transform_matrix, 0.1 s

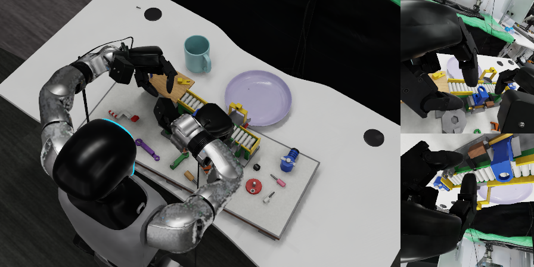R 336 -5 157, 19 10 -98, 98 -3 18, 18, tips -9 71 130, -7 99 128, -48 45 62. L 331 130 224, -24 -57 -79, -65 69 -31, 24, tips 5 -74 130, 7 -101 130, -40 -46 63. Camera -286 -384 1383, 42 27 -86, 55 -84 0
right matrix: 0.008 0.983 0.185 0.336 0.995 -0.027 0.099 -0.005 0.102 0.183 -0.978 0.157; gripper: 0.018; thumb: -0.009 0.071 0.130; index: -0.007 0.099 0.128; middle: -0.048 0.045 0.062
left matrix: -0.722 -0.650 -0.236 0.331 -0.438 0.694 -0.571 0.130 0.535 -0.309 -0.786 0.224; gripper: 0.024; thumb: 0.005 -0.074 0.130; index: 0.007 -0.101 0.130; middle: -0.040 -0.046 0.063

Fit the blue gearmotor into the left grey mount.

right matrix: -0.144 0.972 0.185 0.342 0.989 0.147 -0.002 -0.032 -0.029 0.183 -0.983 0.162; gripper: 0.029; index: -0.007 0.100 0.128
left matrix: -0.722 -0.651 -0.235 0.331 -0.440 0.693 -0.571 0.130 0.535 -0.309 -0.787 0.224; gripper: 0.022; thumb: 0.005 -0.073 0.130; index: 0.006 -0.102 0.130
